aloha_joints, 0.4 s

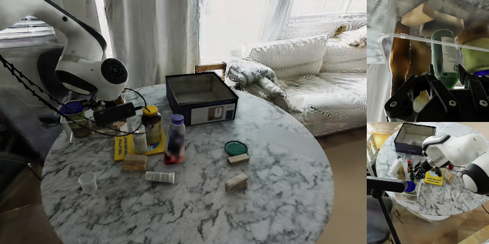R joints 21 28 -17 -113 81 128 -126, 643 188 121, 22 70 -67, -94 33 3, 47. Camera 224 -512 566, 67 47 -57, 58 -82 1
[0.365, 0.487, -0.302, -1.969, 1.412, 2.236, -2.195, 0.53]

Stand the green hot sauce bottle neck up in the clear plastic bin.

[0.342, 0.536, -0.290, -1.932, 1.456, 2.229, -2.262, 0.08]
